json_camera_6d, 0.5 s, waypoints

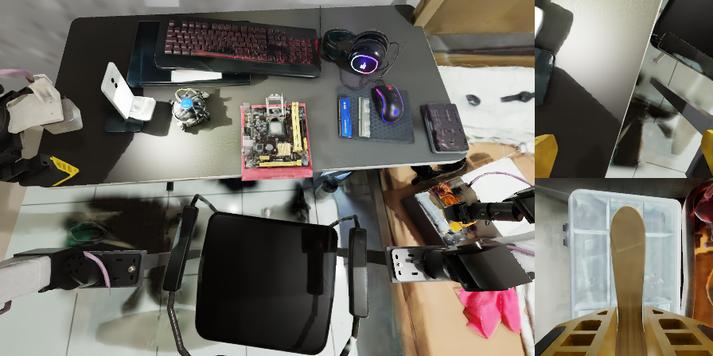R 660 120 787, -31 12 94, 91 -25 33, 17. L -369 -56 389, 21 20 96, 39 88 -27, 94. Camera 547, 1 -29 -96
{"right": {"position": [0.660, 0.120, 0.787], "rotation": [-0.276, -0.961, 0.030, 0.910, -0.251, 0.330], "gripper": 0.017}, "left": {"position": [-0.369, -0.056, 0.389], "rotation": [0.896, -0.431, -0.108, 0.390, 0.879, -0.273], "gripper": 0.094}}

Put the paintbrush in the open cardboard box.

{"right": {"position": [0.666, 0.119, 0.802], "rotation": [-0.272, -0.962, -0.001, 0.912, -0.258, 0.320], "gripper": 0.013}, "left": {"position": [-0.369, -0.056, 0.388], "rotation": [0.896, -0.431, -0.107, 0.390, 0.879, -0.272], "gripper": 0.094}}
